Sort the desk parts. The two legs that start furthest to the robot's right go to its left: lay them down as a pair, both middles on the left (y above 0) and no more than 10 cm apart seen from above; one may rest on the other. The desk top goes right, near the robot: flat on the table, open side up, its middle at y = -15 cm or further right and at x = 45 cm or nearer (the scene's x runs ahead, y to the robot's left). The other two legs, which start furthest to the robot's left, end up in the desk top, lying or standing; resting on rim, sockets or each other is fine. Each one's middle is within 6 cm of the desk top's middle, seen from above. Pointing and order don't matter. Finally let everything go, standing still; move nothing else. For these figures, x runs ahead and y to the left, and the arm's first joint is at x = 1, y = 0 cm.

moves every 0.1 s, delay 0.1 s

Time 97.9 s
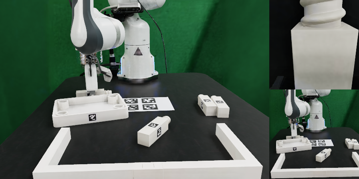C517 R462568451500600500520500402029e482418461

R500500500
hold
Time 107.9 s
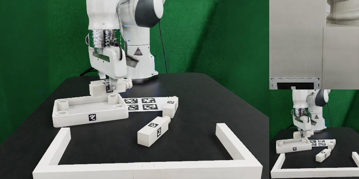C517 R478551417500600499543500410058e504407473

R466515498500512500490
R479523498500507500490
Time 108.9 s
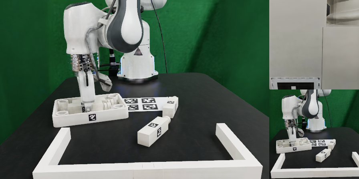C517 R464566417499600500527500404058e499418456

hold
hold
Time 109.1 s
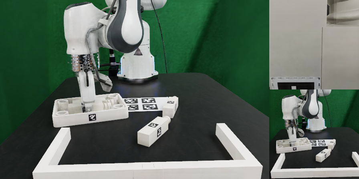C517 R464566416500600500527500404058e499418455

hold
hold
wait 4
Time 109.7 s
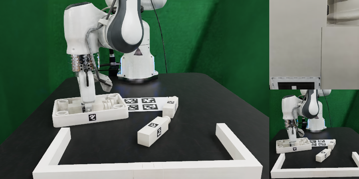C517 R464566416500600500527500404058e498418455

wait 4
R500499500500500500514
R500498500500500500514
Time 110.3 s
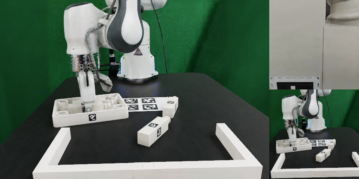C517 R464566416500600500527500404059e498418455

R500493500500500500511
R500488501
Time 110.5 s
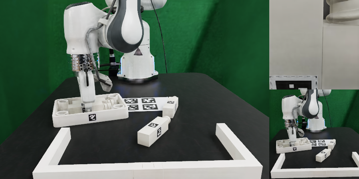C517 R464566416499600500527500404071e499418456

R505476499500499499500
R509466496500497499500
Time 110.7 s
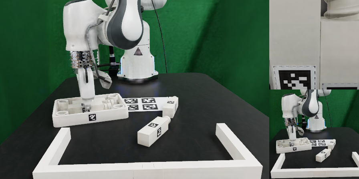C517 R464563416499600499527500404071e500416459

R522469486501492500500
R532478479501487500500
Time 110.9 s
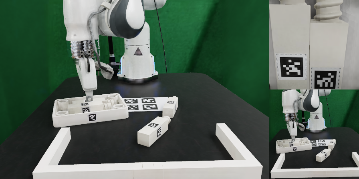C517 R467556413500600499531499405071e502412464

R542493469501483501495
R544498465501481501495
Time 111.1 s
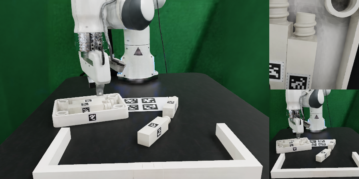C517 R475552408500600499542499409070e505410467

R546502462501480500492
R547503462501480500494
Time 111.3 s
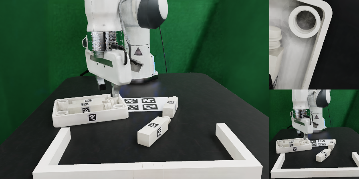C517 R485552400500600499556499417065e509411466

R546509463501480500492
R545515464501480501494
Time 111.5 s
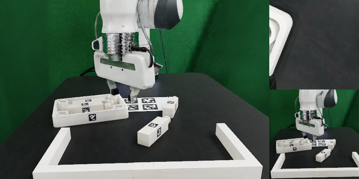C517 R496552392500600499568499427060e512414463

R537518469501484501500
R530515473501487500500
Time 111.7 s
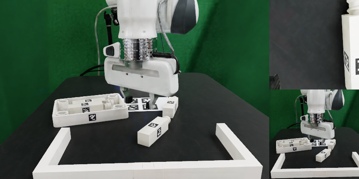C517 R505556385500600500578500437057e516417458

R516507485500492500500
R507503493500497500500
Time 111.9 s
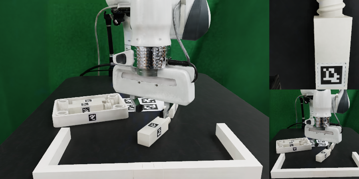C517 R511558380500600500583500444056e519421455

hold
hold
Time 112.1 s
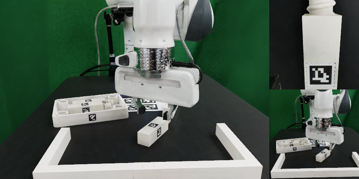C517 R512559379500600500584500446056e519422454

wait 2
R500504500
R500507500
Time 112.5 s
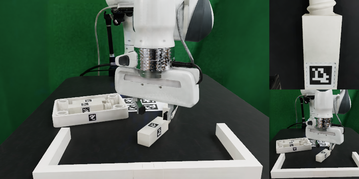C517 R512559379500600500584500446056e519422454

R500515500
R500520500
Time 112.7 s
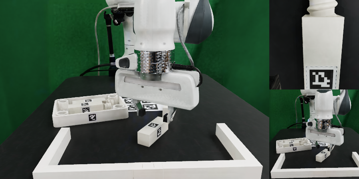C517 R512561379500600500584500446056e519423452

R501519499
R501513499
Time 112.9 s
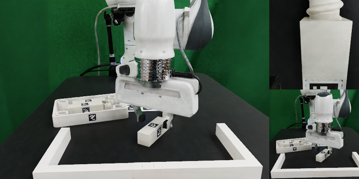C517 R512566379499600500584501446056e519425450

R501505499
R500503500
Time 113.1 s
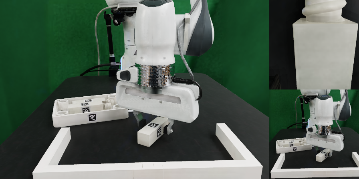C517 R512568379499600500584500446056e520427449

R500501500500500500460
R500501500500500500460
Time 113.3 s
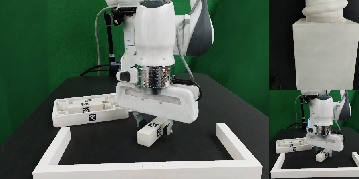C517 R512568379500600500584500446049e520427448

R500500499500500500460
R500500500500500500471
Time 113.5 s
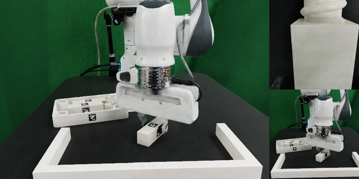C517 R512568379500600500584500446030e520428448

R500500500500500500471
R500500500500500500471
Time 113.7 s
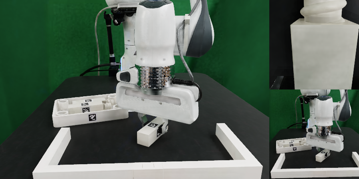C517 R512568379500600500584500446030e520428448

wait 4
R500494500
R500489501
R506473507500499500490
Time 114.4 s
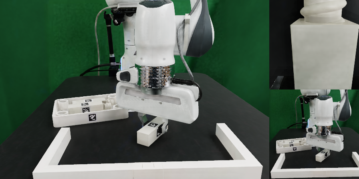C517 R512567379500600500584500446030e520427449

R511462514500497500490
R524464529500495500490
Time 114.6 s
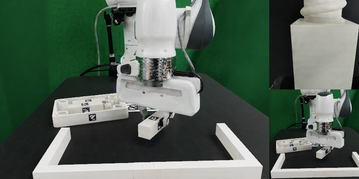C517 R513561380500600500585500447030e520423453

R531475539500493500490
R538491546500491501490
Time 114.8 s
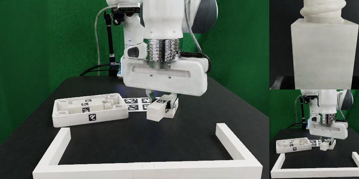C517 R519554387500600500587500451024e520416461

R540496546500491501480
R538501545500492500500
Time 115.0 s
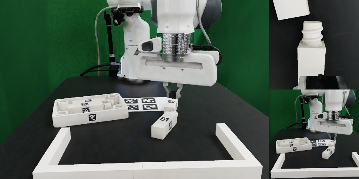C517 R528553396500600501591500458000e521413467

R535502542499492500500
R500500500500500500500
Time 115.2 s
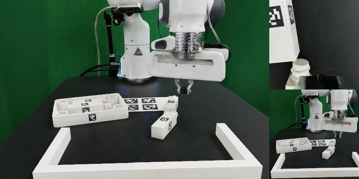C517 R536553406500600501593500464000e523411470

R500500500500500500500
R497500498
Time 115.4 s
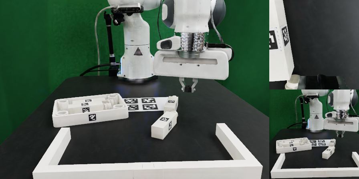C517 R537553406500600500593500464000e523411471

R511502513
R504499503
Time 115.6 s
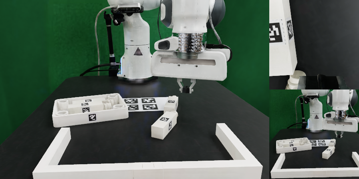C517 R538554408500600501594501465000e523411471

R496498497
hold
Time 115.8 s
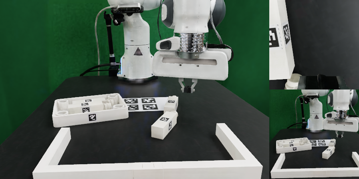C517 R538554408500600501594500465000e523411471

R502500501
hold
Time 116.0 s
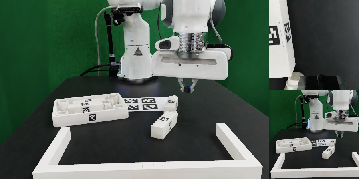C517 R538553408500600501594500465000e523411471

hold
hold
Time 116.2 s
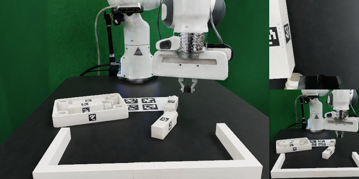C517 R538554408500600501594500465000e523411471

R498501498500500500526
R496502496500501500526
R487506485500503500540
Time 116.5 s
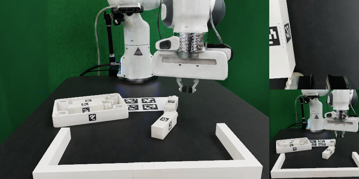C517 R537554407500600501594500465016e523411471

R480510476500504500527
R471512465500505500518
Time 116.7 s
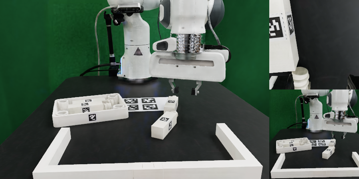C517 R534555404500600500592500462043e523412469

R469510461500506500507
R473507464500506499500
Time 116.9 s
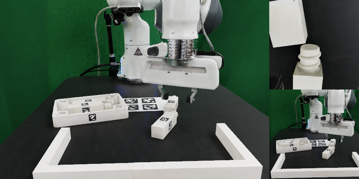C517 R527557397499600500591501458054e522415464

R477505471500505499500
R488503484
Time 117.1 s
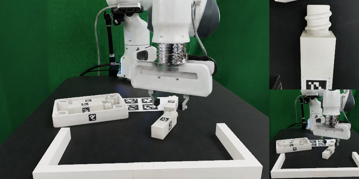C517 R521558389500600500589500454055e521417459

R495502492
R500501498
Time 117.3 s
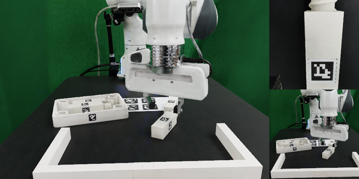C517 R519558387500600500588500453055e520419458

hold
hold
